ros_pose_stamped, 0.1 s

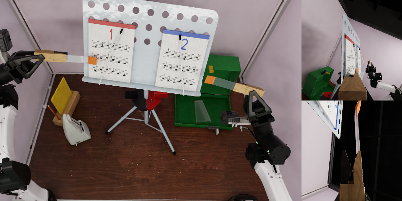R 272 -321 535, 52 42 74, -84 9 54, 26. L 354 317 592, 32 -90 28, -89 -20 40, 26. Camera -123 -12 1113, 53 0 -85, 1 -100 1
right_pose: {position: {x: 0.2723, y: -0.3208, z: 0.5350}, orientation: {x: 0.046, y: 0.358, z: 0.672, w: 0.647}}
right_gripper: {position: 0.0257}
left_pose: {position: {x: 0.3537, y: 0.3168, z: 0.5924}, orientation: {x: 0.555, y: -0.232, z: 0.539, w: 0.590}}
left_gripper: {position: 0.0257}

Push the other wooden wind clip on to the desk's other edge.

right_pose: {position: {x: 0.3007, y: -0.2926, z: 0.5290}, orientation: {x: -0.021, y: 0.399, z: 0.647, w: 0.650}}
right_gripper: {position: 0.0000}
left_pose: {position: {x: 0.3595, y: 0.3214, z: 0.5924}, orientation: {x: 0.553, y: -0.216, z: 0.541, w: 0.595}}
left_gripper: {position: 0.0000}
